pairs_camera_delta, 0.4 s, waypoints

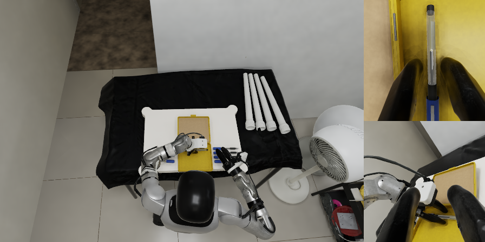R 178 134 1014, -50 -76 41, 69 -7 72, 28. L 75 151 1170, 40 35 85, 1 92 -38, 18. Camera 1155, 2 -48 -88

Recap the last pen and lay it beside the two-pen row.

R: position x=+0 y=+0 z=+0 rotation rx=+0.0 ry=+0.0 rz=+0.1 grip=+1 | L: position x=-2 y=-7 z=-12 rotation rx=-0.6 ry=+0.5 rz=-1.7 grip=-18
